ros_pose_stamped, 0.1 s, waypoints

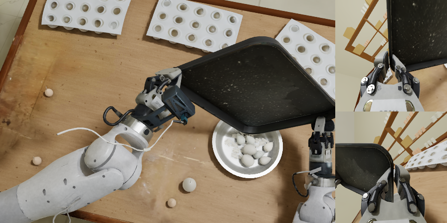R 532 -342 181, 94 18 30, 34 -59 -73, 7. L 494 46 365, 94 -34 -2, -26 -68 -68, 7. Camera 140 -14 1111, 33 7 -94, 22 -97 0
right_pose: {position: {x: 0.5321, y: -0.3416, z: 0.1809}, orientation: {x: -0.558, y: 0.198, z: -0.697, w: 0.405}}
right_gripper: {position: 0.0066}
left_pose: {position: {x: 0.4938, y: 0.0460, z: 0.3650}, orientation: {x: -0.608, y: 0.373, z: -0.687, w: 0.140}}
left_gripper: {position: 0.0074}

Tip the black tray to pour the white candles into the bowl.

right_pose: {position: {x: 0.5289, y: -0.3417, z: 0.1821}, orientation: {x: -0.553, y: 0.195, z: -0.701, w: 0.406}}
right_gripper: {position: 0.0000}
left_pose: {position: {x: 0.4867, y: 0.0450, z: 0.3668}, orientation: {x: -0.608, y: 0.374, z: -0.687, w: 0.140}}
left_gripper: {position: 0.0000}
